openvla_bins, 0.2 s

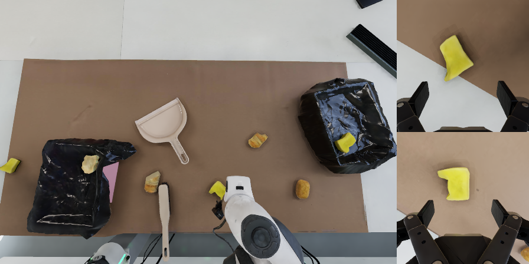R 109 238 634, -1 14 99, 72 -69 11, 87. L -821 154 648, -4 19 98, 57 81 -13, 87. Camera 761, 2 -14 -99

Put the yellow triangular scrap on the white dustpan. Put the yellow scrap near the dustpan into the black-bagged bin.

126 129 134 128 129 126 254 128 128 128 128 128 128 254
